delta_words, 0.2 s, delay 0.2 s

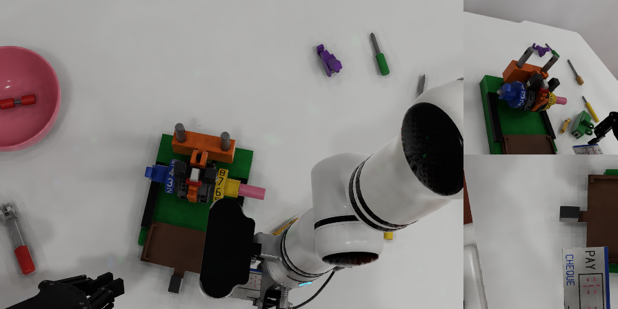R 40 958 134, -18 98 -4, 12 6 99, 39. L -136 864 119, 73 53 43, 68 -60 -42, 15. Camera 1035, 0 95 30, 100 0 0

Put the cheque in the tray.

R left 31 down 7 away 20 cw 3 tipright 5 close 39 L right 0 close 1
